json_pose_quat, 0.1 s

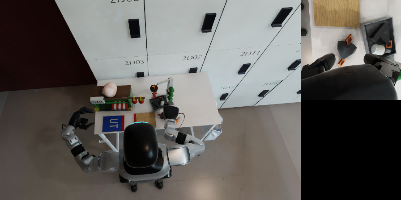R 300 -132 65, 30 19 -93, 95 2 31, 52, tips -17 53 129, -19 114 126, -50 44 58. L 264 278 172, 11 -98 -16, 99 11 -2, 57, tips 13 50 125, 15 116 132, 46 41 54. Camera -126 -34 1085, 46 -1 -89, -7 -100 -2
{"right": {"position": [0.300, -0.132, 0.065], "rotation": [0.044, 0.676, 0.714, 0.176], "gripper": 0.052, "thumb": [-0.017, 0.053, 0.129], "index": [-0.019, 0.114, 0.126], "middle": [-0.050, 0.044, 0.058]}, "left": {"position": [0.264, 0.278, 0.172], "rotation": [0.481, 0.503, 0.571, -0.437], "gripper": 0.057, "thumb": [0.013, 0.050, 0.125], "index": [0.015, 0.116, 0.132], "middle": [0.046, 0.041, 0.054]}}

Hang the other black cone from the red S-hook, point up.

{"right": {"position": [0.301, -0.132, 0.061], "rotation": [-0.033, 0.717, 0.672, 0.180], "gripper": 0.059, "thumb": [-0.017, 0.054, 0.129]}, "left": {"position": [0.264, 0.277, 0.172], "rotation": [0.481, 0.503, 0.571, -0.436], "gripper": 0.063, "index": [0.015, 0.115, 0.132]}}
